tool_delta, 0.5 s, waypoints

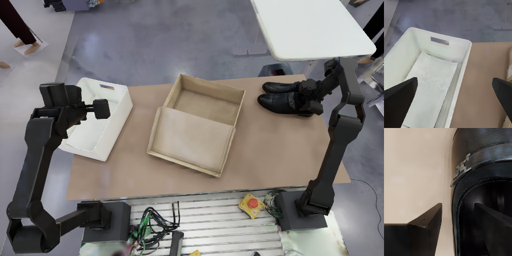R 487 826 574, -35 94 -5, 25 14 96, 36. L -376 616 444, -2 64 77, 100 -1 4, 86. Camera 902, -2 87 49, 100 2 0

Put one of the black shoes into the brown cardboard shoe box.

R500498518505500501479 L500500500500500500501
